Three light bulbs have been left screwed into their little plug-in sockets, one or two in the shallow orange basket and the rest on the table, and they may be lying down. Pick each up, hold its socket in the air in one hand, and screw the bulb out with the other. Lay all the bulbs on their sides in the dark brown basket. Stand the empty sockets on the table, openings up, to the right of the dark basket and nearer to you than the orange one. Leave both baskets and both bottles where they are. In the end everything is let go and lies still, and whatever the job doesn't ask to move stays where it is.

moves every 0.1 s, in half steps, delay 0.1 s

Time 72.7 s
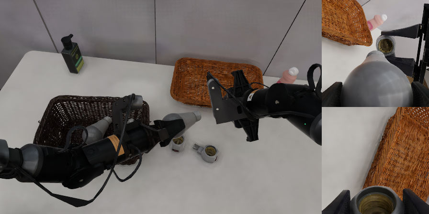C556 R548632340484583553479445580045 L510622321580526553549420465058

R566534535516530498500 L442524531516482530500
R557528528514526498500 L451522527514486526500
R558530526514526502500 L449522528514486528500
R562534525517526506500 L443520526514484528500
R556532522517522506500 L449516524514486526500
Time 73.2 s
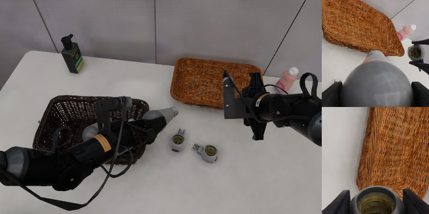C556 R561639346496579561495438579045 L499626326569534564566434465058

R557536516516522512500 L441516525512484529500
R558542512516522516500 L433514524513484533500
R548536507514518516500 L442510520512486527500
R536538499514512524500 L436508519510484529500
R529540492512510531500 L426504519513482533500
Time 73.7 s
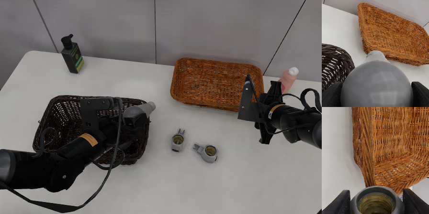C556 R574647349503573568514432572045 L486628330554540574581450469058

R515532490510506527500 L439502515510486529500
R502530484507502531500 L433500512509486531500
R497530480507502537500 L427494511511486535500
R491522481505500532500 L443494508508490529500
R482522476503498534500 L436496507507490533500
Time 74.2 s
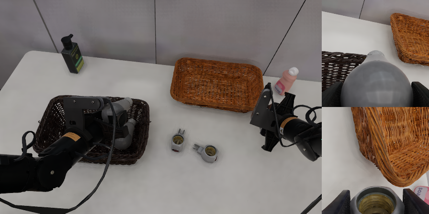C556 R580654347494569572532433567045 L473628333538544581592469475058

R476520471501496538500 L430494506506490540500
R467520464500494544500 L420500505501490546500
R461520457497492549500 L416510506495490549500
R455514454495492549500 L420522504491492550500
R451510453495492551500 L426532503487494550500
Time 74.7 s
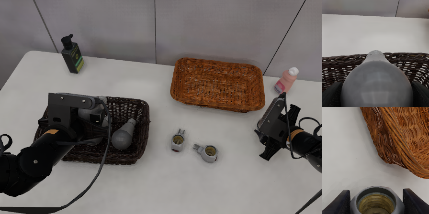C556 R577659341475564572550445567045 L456628334516553583598498482058

R444504451493490550500 L430542502481496547500
R444502449491490550500 L430548502478496546500
R444498447489490548500 L443562512477496538500
R444496447489488548500 L461574522478496529500
R454496458491490538500 L481562519482498519500
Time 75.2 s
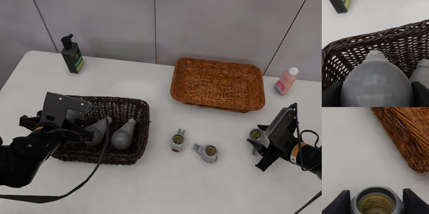C556 R571660334456558569561464570045 L443637334497565576597522486058

R454494460491490534500 L496562525489502510500
R456494458490492532500 L504564530495502505500
R458494458491492534500 L509568531496502501500
R465496465494492525500 L509550523
R462498463492492527500 L505542507488500502500
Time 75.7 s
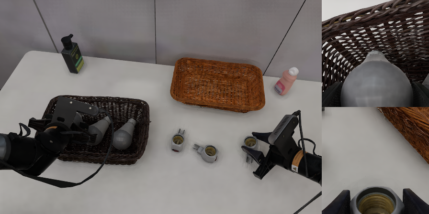C556 R565660328444552564565480574045 L440650339491569571595527486058

R460500461490492530500 L500538498482498503500
R460500459488490532500 L497540492479496505500
R465496467492492525500 L497532492482498505500
R470500472495494521500 L501524492486500504500
R475504477496494517500 L503524490486500502500
